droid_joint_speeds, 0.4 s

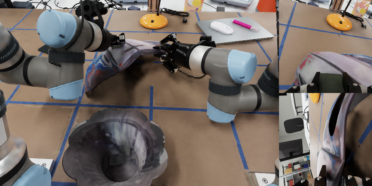R joints 99 -45 134 -245 -57 84, 507 -15 87, 67 66 -34, -33 -15 -93, 22. L joints -97 -116 -141 40 80 -14, 525 133 103, 77 -25 -58, -11 -96 27, 38. Camera -68 11 481, 68 5 -73, 6 -100 -1

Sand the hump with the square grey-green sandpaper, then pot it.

[0.00, 0.00, 0.00, 0.00, 0.00, 0.00, 1.00, -0.08, 0.05, 0.08, -0.20, 0.10, -0.01, 1.00]
